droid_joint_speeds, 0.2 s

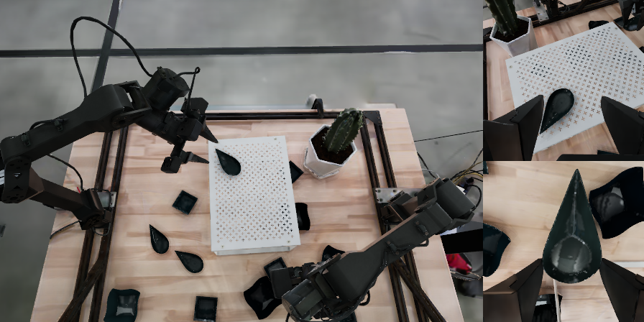R joints 32 107 90 -67 7 -66, -179 -130 127, 5 15 -99, -14 98 15, 49. L joints 29 85 87 -56 29 40, 101 94 288, -19 -70 -69, -94 33 -8, 50. Camera -191 22 914, 39 -1 -92, -2 -100 0

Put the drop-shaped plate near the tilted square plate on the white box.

[-0.26, -0.18, 0.13, -0.05, -0.07, -0.92, 0.92, 0.00, 0.00, 0.00, 0.00, 0.00, 0.00, 0.37]
